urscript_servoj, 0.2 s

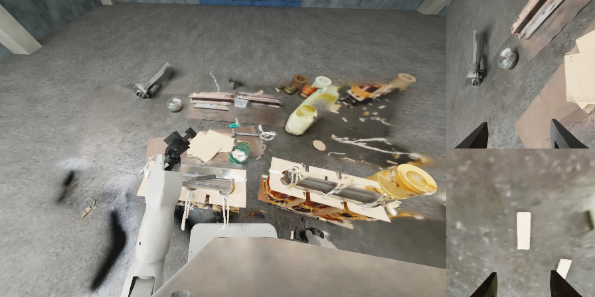R joints 30 -16 -9 71 -31 -45 -4, 121 -437 90, 0 -1 -100, -39 -92 1, 40. L joints -9 12 0 -118 -52 33 35, 570 277 599, 89 6 -46, -34 -60 -72, 47. Torso joints -607. Base. Camera 161 59 1157, 51 0 -86, 0 -100 0
servoj([0.5261, -0.2759, -0.1509, 1.2420, -0.5474, -0.7868, -0.0746]) # right
rq_move(140) # right
servoj([-0.1632, 0.2129, 0.0053, -2.0584, -0.9045, 0.5673, 0.6099]) # left
rq_move(121) # left
set_torso([-0.607])
set_base([0.000, 0.000, 0.0000])

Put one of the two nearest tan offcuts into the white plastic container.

servoj([0.5045, -0.2944, -0.0967, 1.1859, -0.5956, -0.7474, -0.0856]) # right
rq_move(142) # right
rq_move(119) # left
set_base([0.000, 0.000, -0.0001])
